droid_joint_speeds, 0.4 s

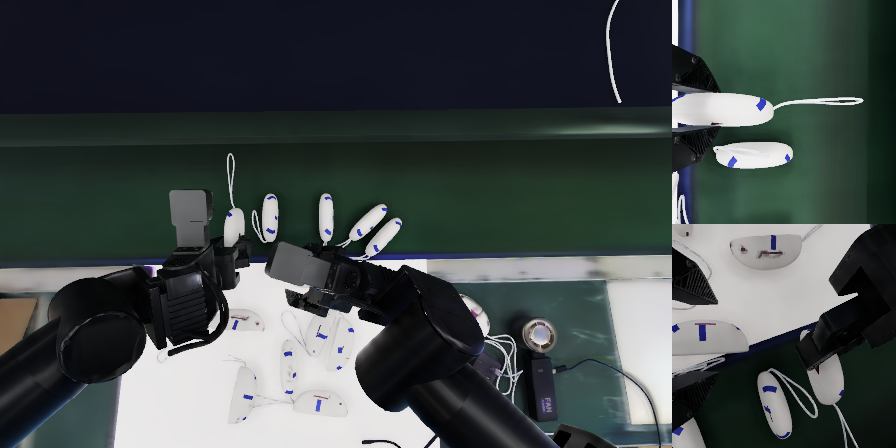R joints 12 -10 45 -109 43 50 44, 212 72 79, 15 48 -87, 95 -31 0, 61. L joints 11 45 -36 -115 70 29 51, 272 195 67, 41 0 -91, 0 -100 0, 30. Camera 165 19 752, 20 -3 -98, -2 -100 2

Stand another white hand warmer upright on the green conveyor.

[0.00, 0.00, 0.00, 0.00, -0.01, 0.00, -0.01, 0.40, 0.00, -0.01, 0.01, 0.00, 0.00, 0.01, 0.00, 0.82]
